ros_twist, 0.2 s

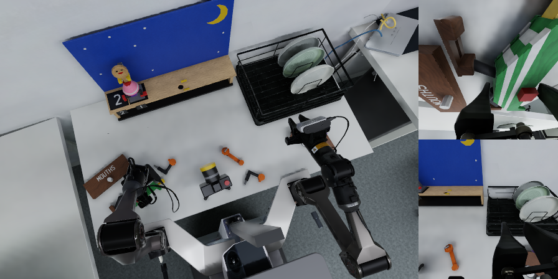R 218 -292 269, 88 0 -47, 1 -100 2, 29. L 182 324 35, -16 32 -93, -92 -40 2, 81. Camera 23 72 1080, 26 -8 -96, -32 -95 0

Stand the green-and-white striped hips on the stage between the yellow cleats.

right_twist: {linear: {x: 0.000, y: 0.000, z: 0.000}, angular: {x: 0.00, y: 0.00, z: 0.00}}
right_gripper: {position: 0.030}
left_twist: {linear: {x: 0.000, y: 0.002, z: -0.006}, angular: {x: 0.00, y: 0.00, z: 0.00}}
left_gripper: {position: 0.082}
